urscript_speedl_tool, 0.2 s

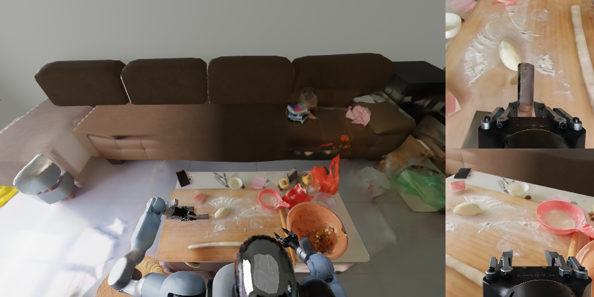R 295 1118 397, -34 61 72, 90 -1 43, 54. L -218 1201 523, 65 75 8, 12 0 -99, 27. Camera 1297, -2 72 69, 100 3 0

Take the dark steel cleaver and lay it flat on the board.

speedl(in_tool([0.098, -0.173, 0.124, 0.36, -0.04, -0.30]), a=5) # right
rq_move(126) # right
speedl(in_tool([0.209, 0.030, 0.114, -0.46, -0.25, 0.65]), a=5) # left
rq_move(255) # left
